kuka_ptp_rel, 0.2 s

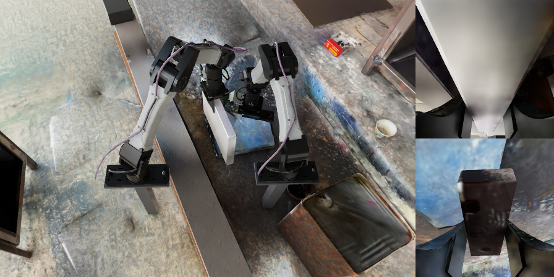R joints 9 153 81 -14 3 -67, 396 -232 171, 8 -4 -100, 97 -25 9, 47. L joints -37 136 99 -56 5 -54, 301 -33 351, -9 -5 -99, 30 -95 2, 33. Camera -387 54 1296, 50 -4 -86, -3 -100 3

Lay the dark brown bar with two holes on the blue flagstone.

R: PTP_REL {A1 0.13, A2 3.00, A3 1.74, A4 1.33, A5 0.12, A6 0.15}
R: GRIP(3.8)
L: GRIP(0.0)
